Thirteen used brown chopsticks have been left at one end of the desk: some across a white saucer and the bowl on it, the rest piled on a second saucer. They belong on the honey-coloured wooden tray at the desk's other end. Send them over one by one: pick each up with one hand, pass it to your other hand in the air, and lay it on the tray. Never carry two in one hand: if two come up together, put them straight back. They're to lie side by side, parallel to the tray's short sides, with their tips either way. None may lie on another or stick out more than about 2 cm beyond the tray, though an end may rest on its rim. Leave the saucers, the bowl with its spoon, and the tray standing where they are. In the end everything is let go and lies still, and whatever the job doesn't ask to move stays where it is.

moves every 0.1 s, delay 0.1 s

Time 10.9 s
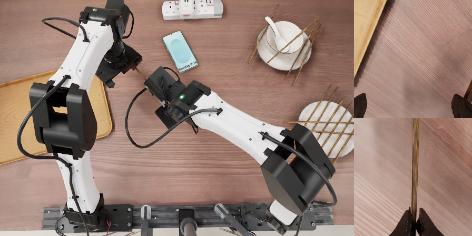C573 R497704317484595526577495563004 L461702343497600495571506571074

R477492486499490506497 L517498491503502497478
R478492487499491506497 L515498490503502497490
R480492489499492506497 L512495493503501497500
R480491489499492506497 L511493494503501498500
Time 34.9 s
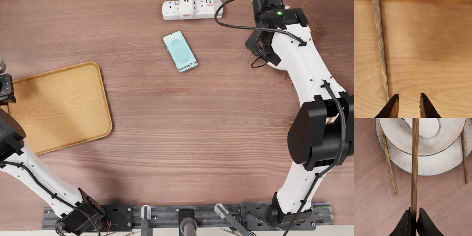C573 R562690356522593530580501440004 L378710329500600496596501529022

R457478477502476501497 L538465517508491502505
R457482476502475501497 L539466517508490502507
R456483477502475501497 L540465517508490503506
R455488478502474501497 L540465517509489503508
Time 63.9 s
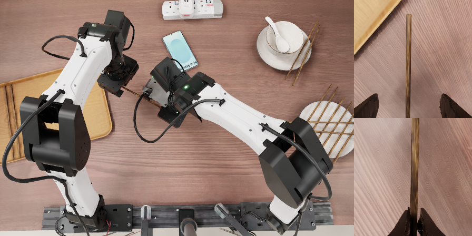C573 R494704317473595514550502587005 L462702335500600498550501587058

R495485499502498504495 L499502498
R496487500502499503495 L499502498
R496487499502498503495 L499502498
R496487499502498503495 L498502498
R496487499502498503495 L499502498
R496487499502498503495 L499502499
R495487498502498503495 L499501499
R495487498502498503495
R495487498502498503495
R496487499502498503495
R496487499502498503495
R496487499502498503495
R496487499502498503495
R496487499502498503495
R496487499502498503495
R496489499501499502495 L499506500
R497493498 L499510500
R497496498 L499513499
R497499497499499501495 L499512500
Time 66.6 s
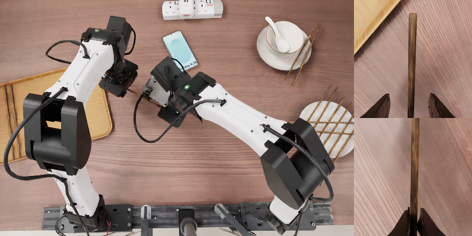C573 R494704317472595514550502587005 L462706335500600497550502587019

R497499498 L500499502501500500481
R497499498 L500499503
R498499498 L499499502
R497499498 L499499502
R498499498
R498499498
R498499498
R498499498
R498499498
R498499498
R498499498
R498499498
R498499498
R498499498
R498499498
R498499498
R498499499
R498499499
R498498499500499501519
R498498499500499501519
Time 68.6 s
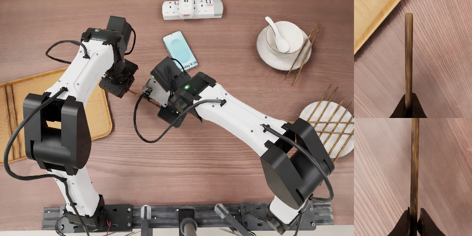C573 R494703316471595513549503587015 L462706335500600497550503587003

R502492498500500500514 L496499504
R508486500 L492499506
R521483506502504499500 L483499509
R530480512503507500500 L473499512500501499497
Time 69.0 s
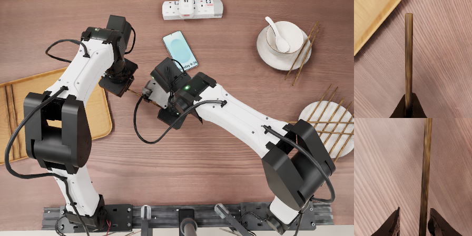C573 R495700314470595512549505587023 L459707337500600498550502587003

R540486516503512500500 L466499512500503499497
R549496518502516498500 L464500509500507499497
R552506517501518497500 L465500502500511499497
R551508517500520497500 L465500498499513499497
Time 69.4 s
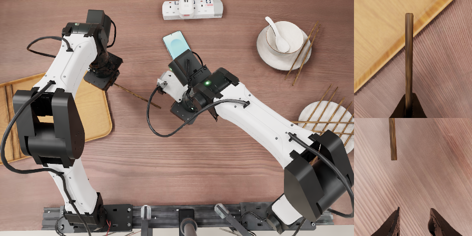C573 R506697317470594516558505581023 L448707340500600498551501586003

R551506519501523497500 L466501495499515499497
R551504520502525497500 L466501493500516499497
R552504520502526497500 L466502492500516499497
R553505519502527496500 L466502488499517499497
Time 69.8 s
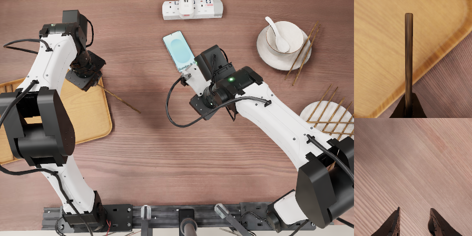C573 R521697322474594522575506566023 L434707340500600498561501579003

R554506519501528496500 L466503487499517499497
R554506518501529495500 L467503487499518499497
R555506518501530495500 L467504487499518499497
R555505518501530495500 L467504488499518499497
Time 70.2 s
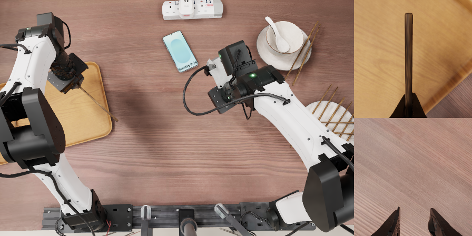C573 R534698327481594527589506545023 L422707338500600498571501570003

R556505517501530496500 L467504488499518499497
R557505517501530496500 L467505490499519499497
R557505515501530495500 L467505492499519499497
R556505515501530495500 L466504494500519499497
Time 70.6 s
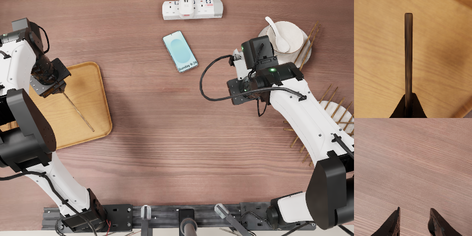C573 R547698331487594530597506523023 L411709335501600497579501561003

R556506515501530495500 L465501495501518499497
R557506515500530495500 L465500495501518499497
R557507515500529495500 L466500496501517499497
R557508517499528495500 L466501496500517499497
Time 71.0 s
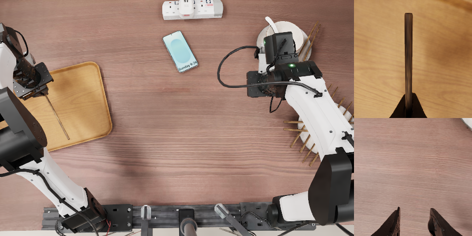C573 R562699335497595532600505494023 L397709334500600498588501548003

R557506519500527495500 L467501494500517498497
R557503521501527495500 L466501494500516499497
R557501521501525495496 L466503494501515499497
R557502521501524494500 L468504495501514499497
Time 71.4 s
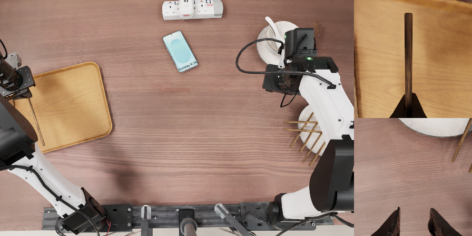C573 R576700339504595532596505471021 L385710332500600498593501537003

R544502516500518494500 L480504496500511498497
R540507513500516495500 L486509497500509498497
R537510512500514495500 L489512498500508498497
R539512512500514495500 L490514498501507498497
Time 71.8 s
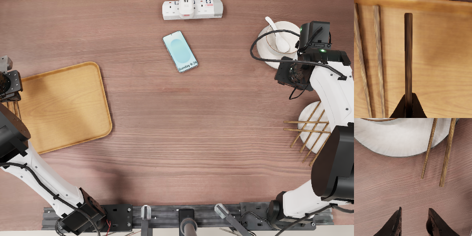C573 R584702342508595531592505460020 L379714330501600497595500530003

R533509510499512495500 L491511498501505499497
R527510510500509495500 L494509500502503499497
R523510510500507495500 L499509501501503499497
R522513508500506495500 L501511500
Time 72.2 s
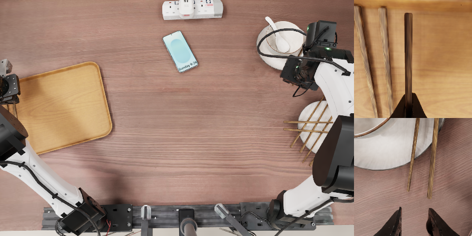C573 R587704344510595531590505457020 L377716331500600498596501528003

R522514505499506495500 L502512499
R521514504499506495500 L503513497
R520516501498506495500 L504514496499501497497
R520518500497505495500 L505515494499501497497
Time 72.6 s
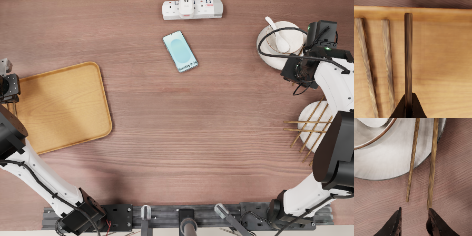C573 R588705347510594533590506456020 L376718332499600499596501527003

R519518498496505495500 L506515493499501496497
R519517496496505495500 L506512493499501496497
R518514496496506495500 L506510493499501496497
R518513495496505495500 L506509494499501496497
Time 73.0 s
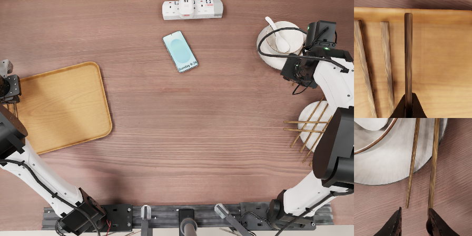C573 R588706347510594533590505456020 L375719332499600499596501527003

R518513495496505495500 L507509494499501496497
R518513495496505495500 L507509494499501496497
R518513495496505496500 L507509494499500497497
R518513495496505496500 L507509494499500497497
R517513495496505495500 L507509494499500496497
R516513495496505495500 L507508494499501496497
R516513495496505496500 L506508494499501497497
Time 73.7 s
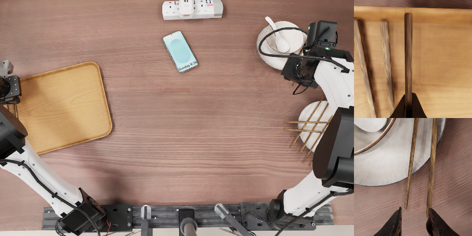C573 R589707347511594532589505456020 L375719332499600499596501527003

R516513495496505496500 L506507494499500497497
R516513495496505496500 L507508494499500496497
R516513495496505495500 L506508494499501496497
R516513495496505495500 L506507494499501497497
R514511496497504496500 L507507494499501497497
R513508497498504497500 L506507494499500497497
R512508497498504497500 L507507494499500496497
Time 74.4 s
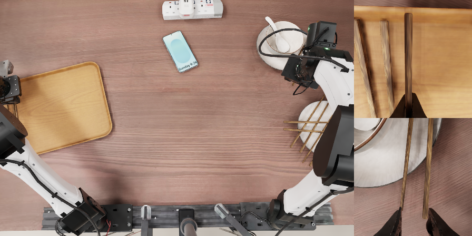C573 R590708347512594531589504455020 L375719332499600499596501527003

R512508496498504497500 L506507494499500497497
R511508497498503497500 L506507494499500497497
R511508497498503497500 L506507494499500497497
R511508496498503497500 L506507494499500497497
R511508496498503497500 L507507494499500497497
R511509496497504497500 L505505496499500497497
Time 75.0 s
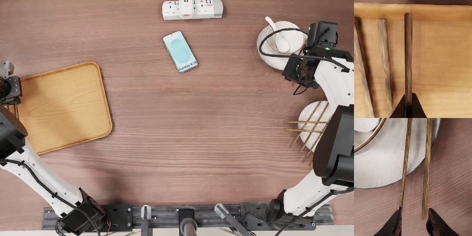C573 R590708347512594532589504455020 L376720331500600498596501527003

R510509496497504497500 L503503498
R510508496497504497500 L503502499
R511508496498503497500 L503502499
R511508496498503497500 L502502499
R510508496497503497500 L502502499
R510508496497503497500 L503502499
R510508496497504497500 L502502499
R510508496497503497500 L502502499
R510508496497503497500 L502502499
R510508496498503497500 L503502499
R510508496497503497500 L503502499
R511508497497502497500 L502502499
R511508498497501497500 L502502499
R511508498498502497500 L502502499
R511507498498502497500 L502502499
R511506498498502497500 L502502499
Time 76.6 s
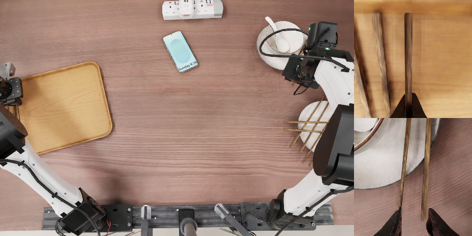C573 R591708347512594531589503454020 L376721330500600498596500527003

R510506498498502497500 L502502499
R510506498498502497500 L502502499
R510506498498502497500 L502501499
R511506498498502497500 L501502499
R510506498498502497500 L501502499
R509505498498501497500 L501501499
R508504499498501497500 L501502499
R508504499499501497500 L501502499
R508504499499501497500 L501502499
R508504499499501497500 L502501499
R508504499499501497500 L502501499
R508504499499501497500 L501502499
R507504499498501498500 L501502499
R507504498498501498500 L501502499
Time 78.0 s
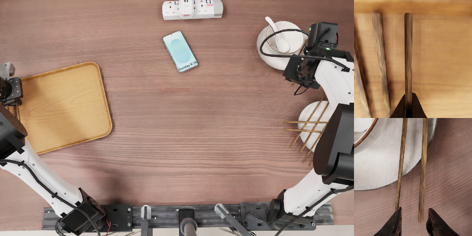C573 R591709347513594530589503454020 L376721330500600498596500527003

R506503499 L502502499
R506502499 L502502499
R505502499 L502502499
R505502500 L502502499
R505502500 L502502499
R505502500 L501502499
R505501500 L501502499
R505501500 L501502499
R504500500 L501502499
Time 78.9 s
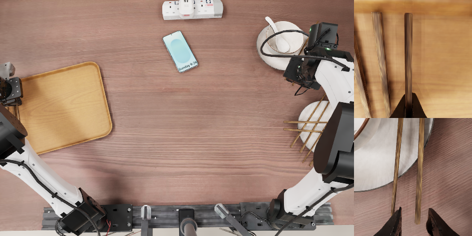C573 R592710346514595530589502454020 L376721330501600498596500527003

R503500500 L502502499
R503500500 L501501499
R503500500 L501501499
R503500500
R503500500
R503500500
R502500501
hold
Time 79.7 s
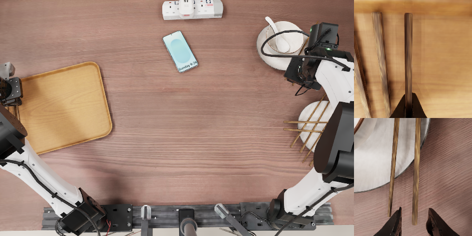C573 R593710346514595529589501454020 L376721330501600498596500527003

hold
R500498501
R500497502
R501502502 L501501500500501500514
R501506503501500499500 L501502500500501500511
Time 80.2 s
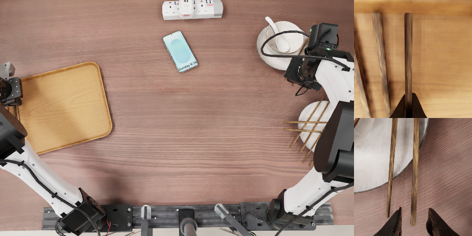C573 R593710346515595529589500454020 L377721331502600499596498527010

R501510504 L501501499500501500507
R501512502 L498502498
R500513499 L498501498
R499511497 L498502498
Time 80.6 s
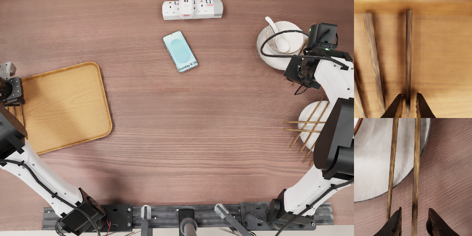C573 R594712348516594531589500453020 L378721331503600499596497527014

R499512495 L498502498
R499514495 L498501498
R499514494 L498501498
R498514493 L498502498
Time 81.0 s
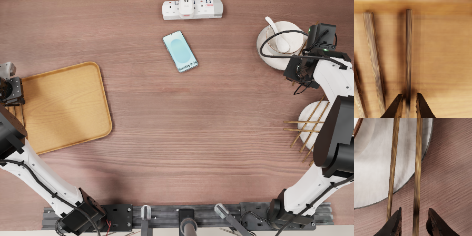C573 R594714349516594531589501454020 L378721331503600499596497526014

R498512494 L498502498
R499510494 L498502498
R499509494 L498502498
R498508493 L498502498
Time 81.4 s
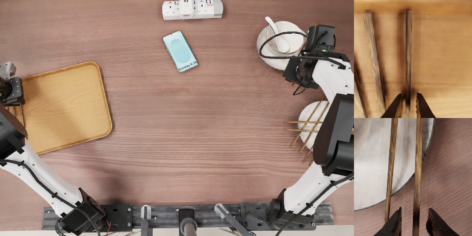C573 R594715349516594531589500454020 L378721331503600499596497526014

R498508493 L498502498
R498508494 L498502498
R498508494 L498502498
R498507494 L498502498
R498507494 L499501498
R498507494 L499502498
R498507494 L498502498
R498507494 L498502497
R498506495 L498501498
R499504497 L499501498
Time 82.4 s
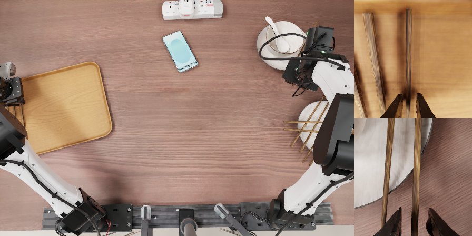C573 R594716348516594530589500454020 L378721331503600499596497526014

R499502499 L498502498
L498502498
L499501498
R500501500500501500480 L499501498
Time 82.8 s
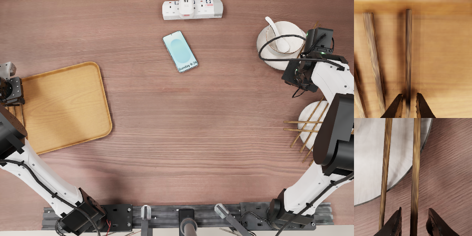C573 R594716348516594530589500454013 L378721331503600499596497526014

R500501500500501500480 L498502498
R499501500500500500495 L498502498
R499501499500500501495 L498502498
R499501499500500501495 L499501498
R504482504503501500495 L495484502501500503500
R508463509506501499495 L491466507504500505500
R510450508506501499495 L495457509504499506500
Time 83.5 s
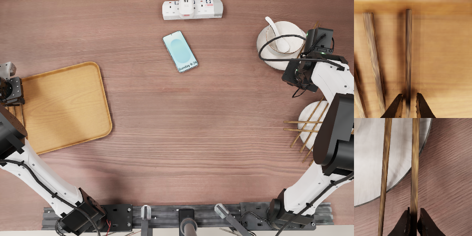C573 R594716347516595529588500453005 L378720330503600498596497526014

R512438510508500499495 L497448512506498506500
R510429514510496499495 L508447515507496506500
R506427514510491499495 L516446517508494507500
R500429513509487499495 L525448520508492507508
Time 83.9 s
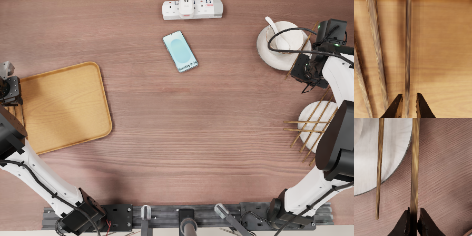C573 R598704346516595527589499454005 L379715330503600497596498528014

R495431511509484499495 L533453519507491506508
R482441507509481499495 L536461514505489504508
R470451504509480500495 L537467509504488503500
R459465499507479500495 L537470508504487503506
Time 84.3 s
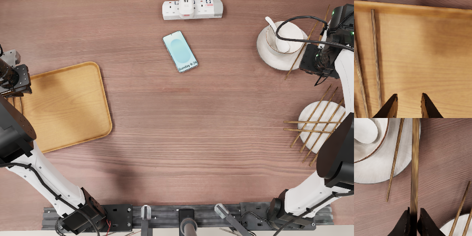C573 R596692346513594531594498467005 L390709335501600498594500533024

R451477498506477501495 L538470507504487503505
R461484496504483501495 L525471507505489503500
R462492492503483501495 L525471506505489503505
R459494491503482501495 L529472506505488502505
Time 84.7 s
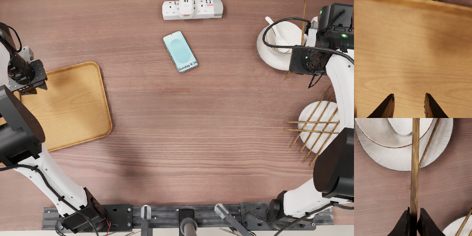C573 R584690344507594534599498486005 L400707336501600497591500542032

R465491493503484502495 L524473505505490502500
R462490494504483502495 L528472507505490502505
R459492493504481502495 L531472506504488502505
R464491493503484502495 L525473504505490502500
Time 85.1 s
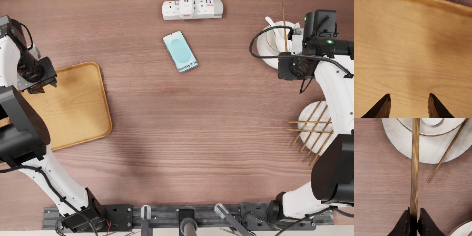C573 R575692342502594533600498500005 L407706337501600497588501548038

R461491493503482502495 L528473505505490502505
R459492491503481502495 L530473505505488502505
R465492492503484502495 L524473505505490502500
R462492492504482503495 L529473505505489502506
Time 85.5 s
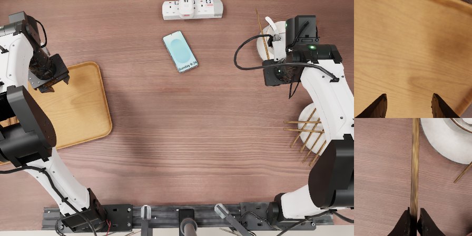C573 R565694340497595531599498517005 L416705338501600496584501554042

R459493492504480503495 L531473505505488502506
R465491492503484503495 L525474504505490502500
R462492491503482503495 L528474504505489501505
R459493490503481503495 L530473504504488501505
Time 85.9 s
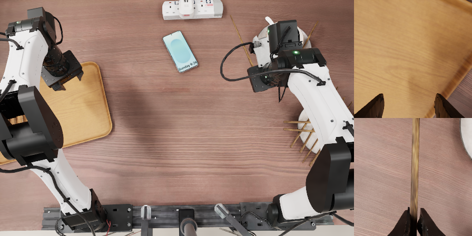C573 R555696337492595530594498533005 L425704339501600495579503561051

R465493491503484503495 L524474503505490501500
R462493491502482504495 L528472506506489501505
R459494490502481504495 L530471508506488501505
R465494491502484504495 L525471507507490501500
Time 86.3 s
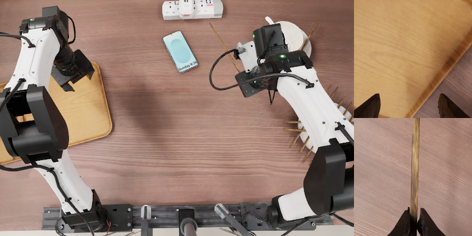C573 R547697335487595528588498547005 L432704339501600492575505566057

R462497490501483504495 L529470511508489501505
R459500488500482504495 L531469512508488501505
R465499490500485503495 L525469512508490500500
R462503489499484503495 L529470513508490500505
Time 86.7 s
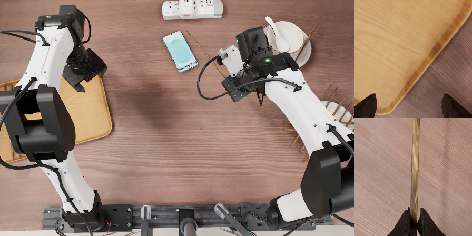C573 R536697332481595526579499561005 L441702339500600492570506571063

R459504489499483503495 L531471512507488500505
R465502491500485504495 L526473511507490500500
R462499491500485504495 L530474512507490499505
R459498491500484504495 L532475512506489499505
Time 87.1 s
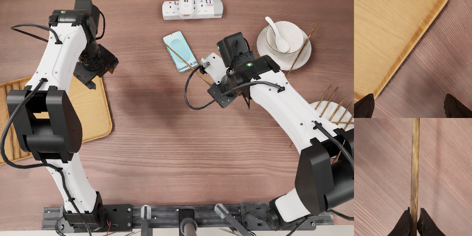C573 R528700330479595523571499570005 L447700340500600493565505576068

R450499489500482504495 L539475513505489499506
R446496492501481504495 L543479513505489499500
R447490496503483505495 L542487510504488499505
R449488498503485506495 L540491508504488499500
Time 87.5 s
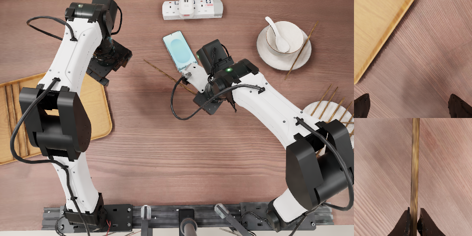C573 R514704325476596515556501583005 L460698343499600495559505581076

R462488499503489506495 L529490506504490499500
R474487501502493506495 L525494505504491499500
R483486503502496505495 L523495506505492498500
R484485504502497505495 L523498504504494498500
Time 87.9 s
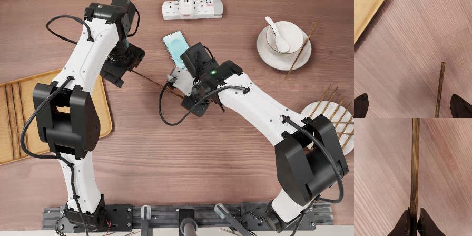C573 R510704324475596514552501585005 L465699343499600495554505584077

R485486503502497505495 L520498502503495498500
R485486503502497505495 L517501499501496499481
R486487502502497505495 L515502498501497499481
R486486502502497505495 L514502498501498499490
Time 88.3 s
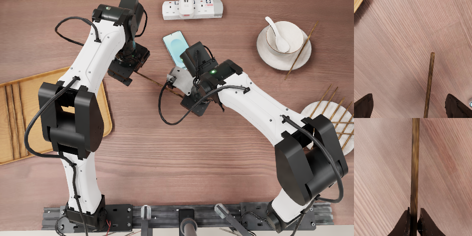C573 R510704324475596515552501585005 L469701344499600497552503586059

R486487502502497505495 L514502497
R486487502502497505495 L513501498
R486486502502497505495 L513501497
R486487502502497505495 L513500498
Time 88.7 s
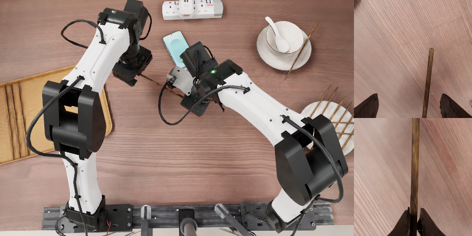C573 R510704324475596515552501585005 L471703343499600497552503586058

R486487502502497505495 L511498498
R486487502502497505495 L509496499
R486487502502497505495 L508495499
R486487502502497505495 L508494499
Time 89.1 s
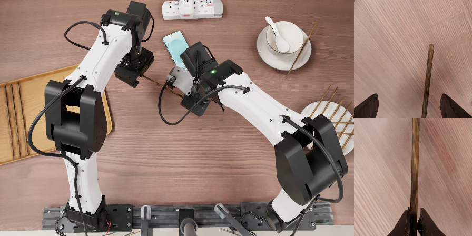C573 R510704324474595515552501586005 L472704343499600496552504586058

R487487502502498504495 L508494499
R491490502501499503495 L508494499
R495494501 L508494499
R498497500 L508494499
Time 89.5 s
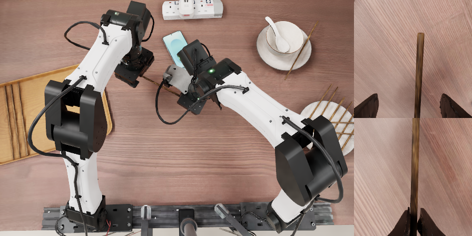C573 R507701325471594516550501587005 L472704343499600496551504586058

R499497499 L508494499
R499498499 L507494500
R499498499 L504495500
R499498499 L503494501
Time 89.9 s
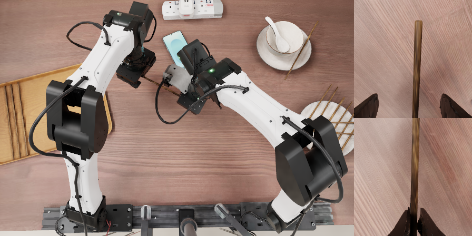C573 R507701325471594516550501587005 L473704343499600496551503586058

R499498499 L503495501
R499498499 L503494501
R499498500 L503495501
R499498500 L503495501
L503494501
L503494501
L503495501
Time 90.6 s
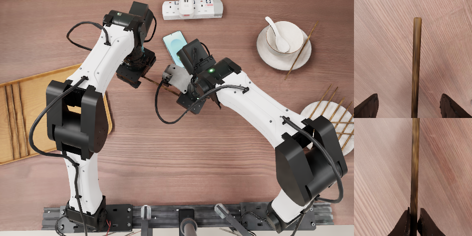C573 R506701325470594516550501587005 L473704343499600496551503586058

L503495501
L503494501
L503494501
L503494501
L503495501
L503495501501499499460
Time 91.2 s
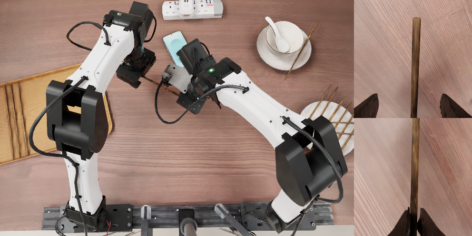C573 R506701325470594516550501587005 L473704343499600496551503586048

L502495501501499499460
L502494501501500499463
L502495501501500499481
L502495502
